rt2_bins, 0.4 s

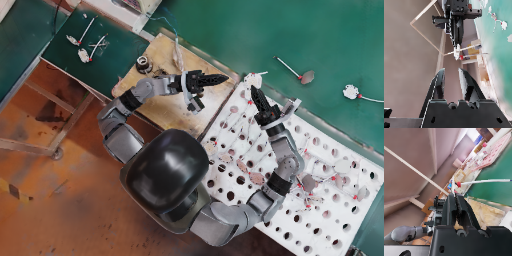R 328 -3 233, 35 92 15, 60 -10 -79, 2. L 295 73 233, 62 -71 33, 50 3 -86, 25. Camera 41 -37 987, 13 11 -98, 66 -75 0

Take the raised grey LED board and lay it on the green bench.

0 128 128 128 128 128 128 255 146 111 124 109 110 118 174
